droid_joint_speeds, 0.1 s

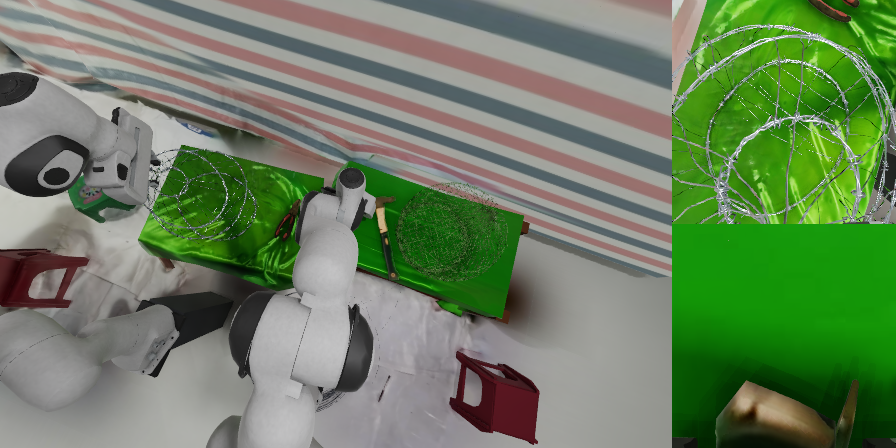R joints 3 45 2 -103 -3 146 53, 642 -215 15, -1 -1 -100, -3 -100 1, 66. L joints -13 -14 11 -135 4 120 106, 464 264 330, 0 1 -100, -90 -43 0, 45. Camera 384 -265 900, 20 7 -98, 36 -93 0

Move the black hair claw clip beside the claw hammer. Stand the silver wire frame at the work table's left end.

[0.00, 0.02, 0.00, 0.02, 0.00, 0.00, 0.00, 0.13, 0.01, 0.00, -0.01, 0.00, 0.00, 0.00, 0.00, 0.42]
